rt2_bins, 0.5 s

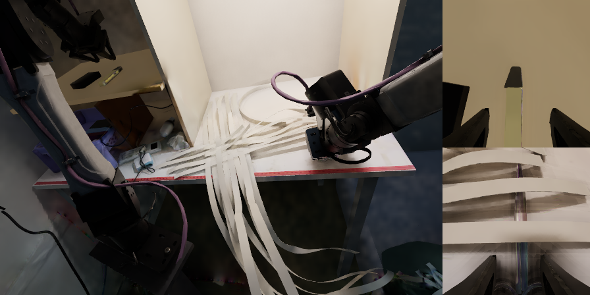R 369 52 14, 56 31 -76, 49 -87 0, 37. L 338 642 279, 53 22 -82, 31 -95 -5, 50. Camera -88 1 422, 61 47 -63, 44 -87 -23

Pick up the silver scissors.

0 128 128 129 129 128 127 255 128 128 127 128 128 127 113
